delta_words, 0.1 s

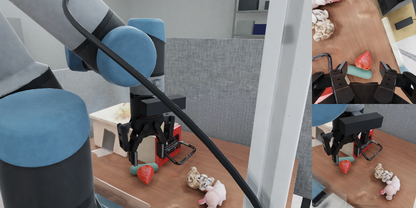R -20 282 499, -1 100 0, -85 -1 -53, 61. Camera 354, 0 30 96, 100 0 0

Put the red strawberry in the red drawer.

R down 21 near 1 tipaway 0 open 1
